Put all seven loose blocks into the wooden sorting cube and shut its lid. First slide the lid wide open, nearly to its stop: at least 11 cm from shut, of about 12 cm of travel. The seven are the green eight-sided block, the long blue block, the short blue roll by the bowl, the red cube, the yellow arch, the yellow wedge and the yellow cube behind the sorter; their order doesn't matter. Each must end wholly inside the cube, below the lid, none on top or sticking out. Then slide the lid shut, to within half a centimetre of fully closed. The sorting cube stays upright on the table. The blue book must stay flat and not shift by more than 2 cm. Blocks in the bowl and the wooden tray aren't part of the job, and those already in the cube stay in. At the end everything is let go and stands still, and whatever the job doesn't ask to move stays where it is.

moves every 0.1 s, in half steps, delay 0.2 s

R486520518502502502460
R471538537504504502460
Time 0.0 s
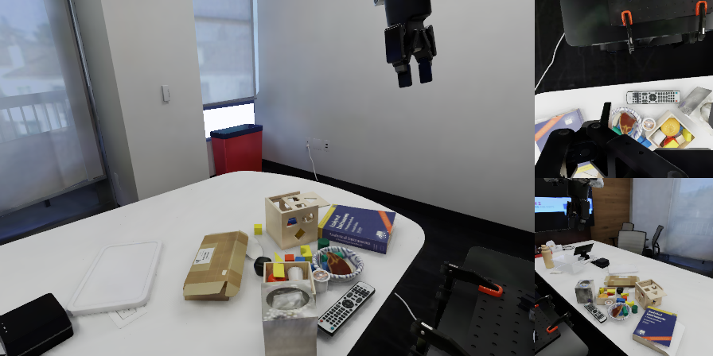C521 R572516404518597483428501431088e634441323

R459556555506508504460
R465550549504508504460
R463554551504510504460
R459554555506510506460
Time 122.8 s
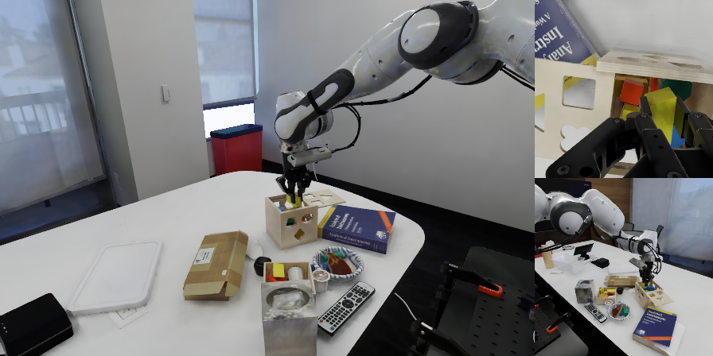C521 R521613486506600496412503452025e585497404

R500514520
R500514520
R500514520
R500514520
R500514520
R500512518
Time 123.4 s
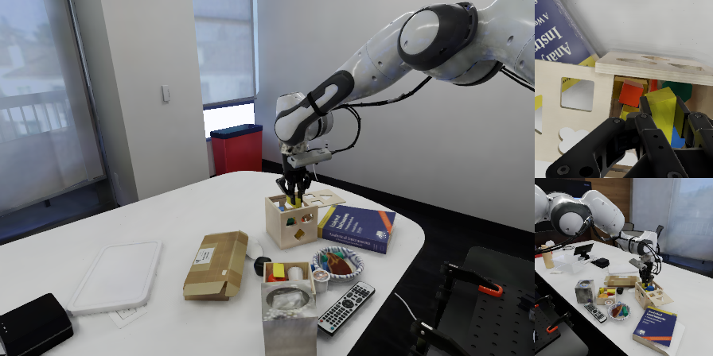C521 R521614486506600496413503452025e585498404

R500510512
R498506508
R498502504
hold
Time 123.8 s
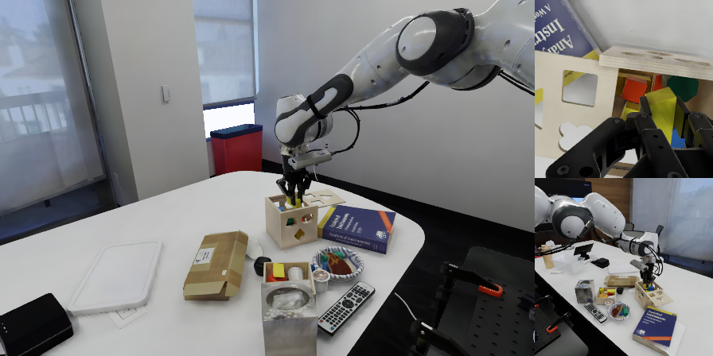C521 R521615488506600497413503450025e584500404

hold
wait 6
R498506508500516500490
R496510516502532502490
R496514520502546504490
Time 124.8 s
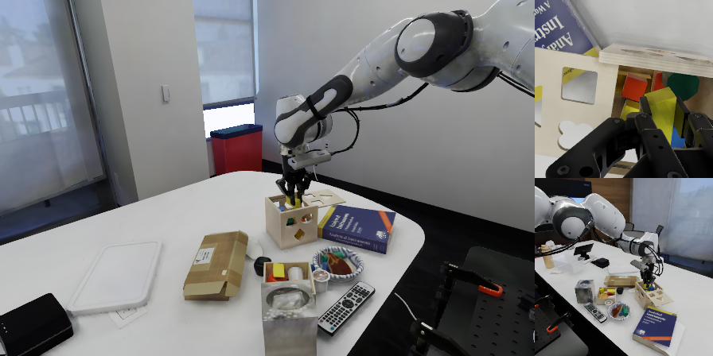C521 R520616489506600497413504450025e584501404

R492516518502554506490
R490516518502558506490
R488514518504558508490
R486514518504558508490
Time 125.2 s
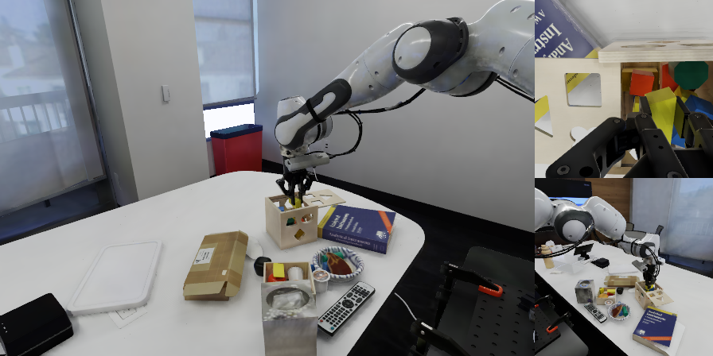C521 R521617492505600498406505468025e583503405

R486516518504560510490
R488520518504558510490
R488526516504554508490
R490530510502538508490
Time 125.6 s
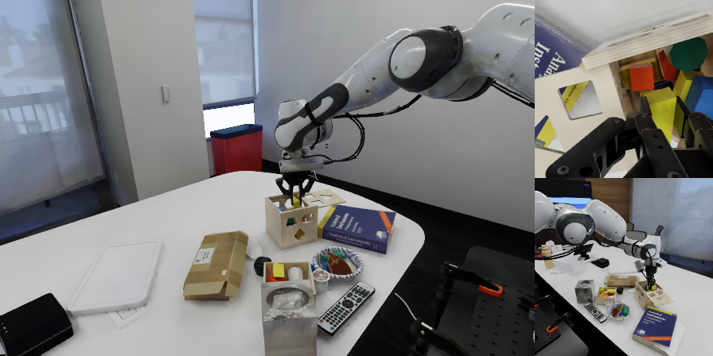C521 R521619495503600500400503494025e582506405

R488532506500526506490
R490530502498516506490
R490528502498512506490
R492518500498510506490
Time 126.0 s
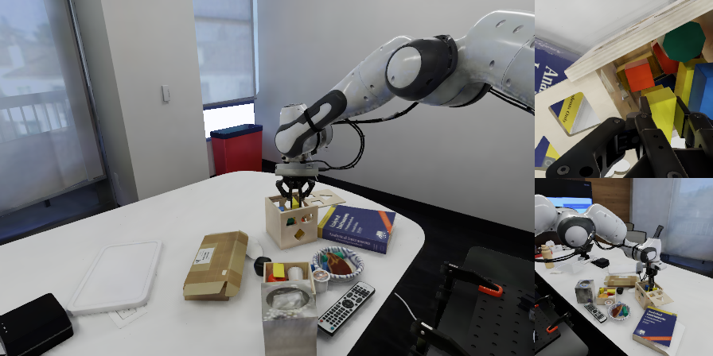C521 R520623496502600502400502510025e581509405

R492510498498508506490
R494502498498508506514
R492500498498508506507
R494498496498508506507
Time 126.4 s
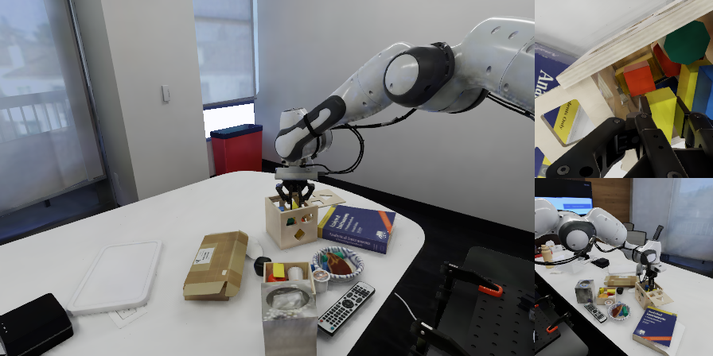C521 R520626496502600502401502511025e581512405

R494500496498508504500
R494500496498508504500
R494500496498508504500
R494500496498508504500
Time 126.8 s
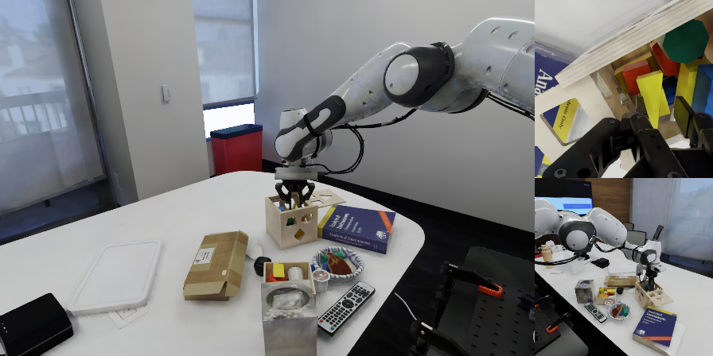C521 R520626497502600502401502511032e581512405

R496500496498508504500
R496500496498506504500
hold
R500474482496488504500
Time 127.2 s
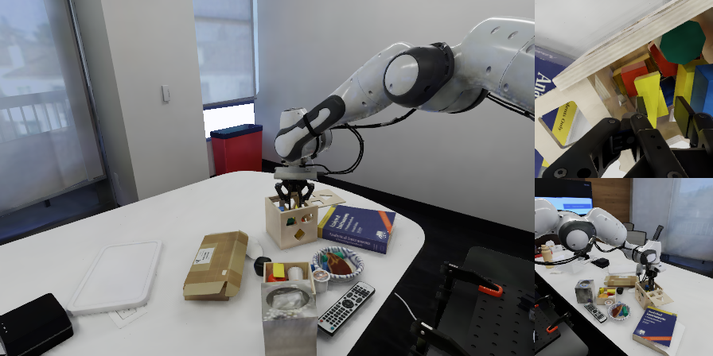C521 R520626496501600501401501512032e581512405

R501448468494472506500
R501434452492458508500
R503424436490450510500
R510428424488446508500
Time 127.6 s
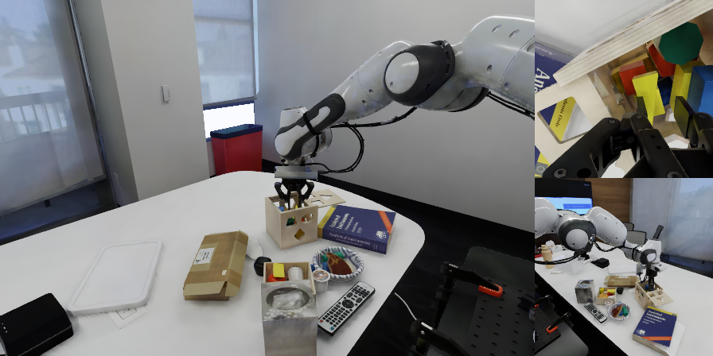C521 R519624496500600501400500506032e581510405

R514436416488444508500
R516446410488442508500
R516454406490440506500
R516460404492440506500
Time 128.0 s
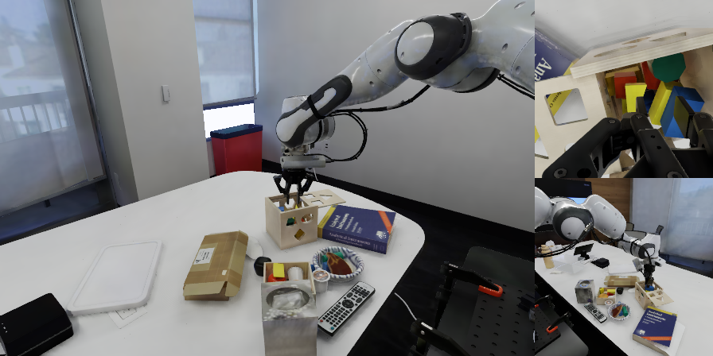C521 R517616489496600496402495481032e585500405

R516462402492440506500
R518464402494440506500
R520466402494440506500e537420475
R522470404494440506500e535426477
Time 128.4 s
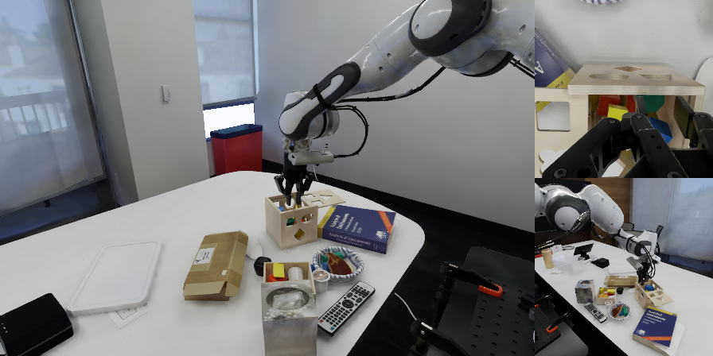C521 R517612478494599489411490456032e589492404

R522474404494440506500
R520484408494442508500
R520492412494442508500
R522508420494442508500
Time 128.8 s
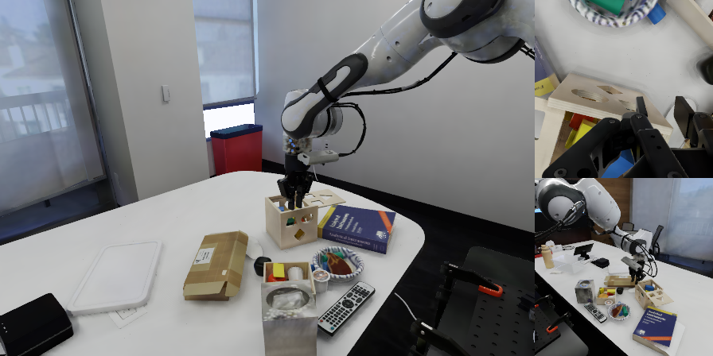C521 R518610467495599484427485433032e592486402

R524520427496440508500
R523538435496440508500
R521552442496440508500
R517566452496444510500
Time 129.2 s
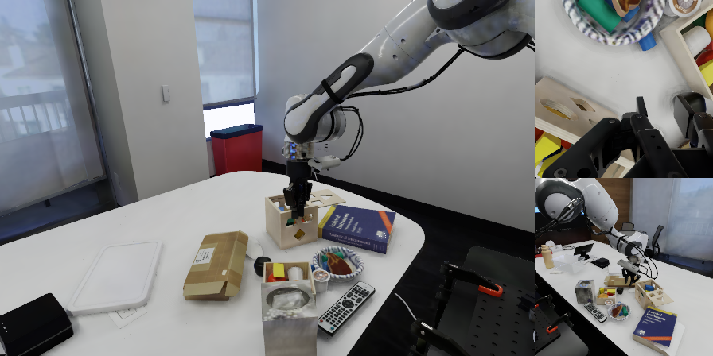C521 R520613457497597478448479417032e594484402

R513568460496450510500
R509564468496458510500
R502540478498470508500
R498528484498474508500
